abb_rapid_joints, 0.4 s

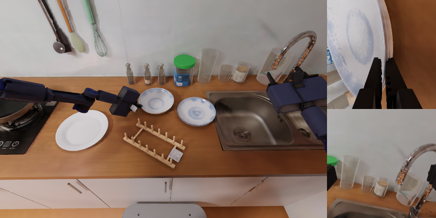R joints -99 65 113 -143 26 42 -7, 518 -425 353, 99 1 11, -2 -96 29, 82. L joints -6 68 50 -75 -12 -10 -2, 646 134 50, 40 -59 -70, -41 56 -72, 3. Base. Head 0 47. Camera 46 -2 672, 68 1 -73, 0 -100 0
T_ROB_R: MoveAbsJ [-98.6,65.3,113.1,-142.9,25.8,41.5,-7.4], vmax, fine, tool0;
T_ROB_R: g_MoveTo 82.0;
T_ROB_L: MoveAbsJ [-6.3,68.5,49.8,-75.2,-12.5,-10.1,-2.4], vmax, fine, tool0;
T_ROB_L: g_MoveTo 3.2;
Set_base [0.0,0.0,0.0];
Set_head [0.1,47.0];

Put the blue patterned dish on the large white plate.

T_ROB_L: MoveAbsJ [-8.7,68.5,51.2,-76.8,-12.2,-10.4,-2.9], vmax, fine, tool0;
T_ROB_L: g_MoveTo 0.0;
Set_head [0.0,46.9];
